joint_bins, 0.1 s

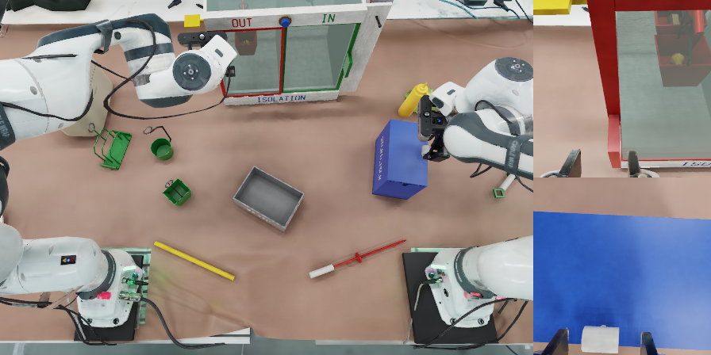R joints 12 -27 4 -161 3 135 -67, 339 -429 183, -1 0 -100, 99 -16 -1, 55. L joints 5 5 -40 -127 56 149 -82, 552 196 261, 61 5 -79, 6 -100 -1, 35. Camera -50 34 1037, 33 1 -94, -1 -100 -1

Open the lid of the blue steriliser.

128 128 128 128 128 128 128 167 128 130 129 129 131 128 126 108
